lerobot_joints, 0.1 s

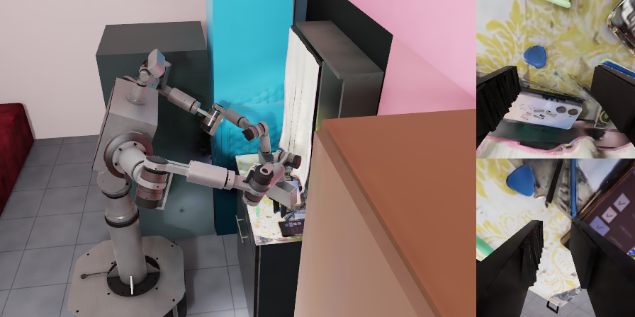R joints 3 64 25 -58 69 80 14, 503 -140 50, 9 8 -99, 63 -78 0, 27. L joints -6 96 -37 -41 -45 88 111, 501 55 50, 14 -1 -99, -11 99 -3, 72. Camera 138 -1490 1265, 11 82 -56, 99 -14 0
{"right_j1.pos": 3.2, "right_j2.pos": 63.9, "right_j3.pos": 24.6, "right_j4.pos": -58.2, "right_j5.pos": 69.4, "right_j6.pos": 79.6, "right_j7.pos": 13.5, "right_grip.pos": 37, "left_j1.pos": -5.6, "left_j2.pos": 96.4, "left_j3.pos": -37.1, "left_j4.pos": -41.1, "left_j5.pos": -44.6, "left_j6.pos": 87.8, "left_j7.pos": 110.9, "left_grip.pos": 100}

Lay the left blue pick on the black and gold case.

{"right_j1.pos": 3.2, "right_j2.pos": 63.8, "right_j3.pos": 24.6, "right_j4.pos": -58.0, "right_j5.pos": 69.3, "right_j6.pos": 79.6, "right_j7.pos": 13.6, "right_grip.pos": 36, "left_j1.pos": -8.1, "left_j2.pos": 101.3, "left_j3.pos": -34.4, "left_j4.pos": -33.3, "left_j5.pos": -45.2, "left_j6.pos": 83.5, "left_j7.pos": 117.5, "left_grip.pos": 100}
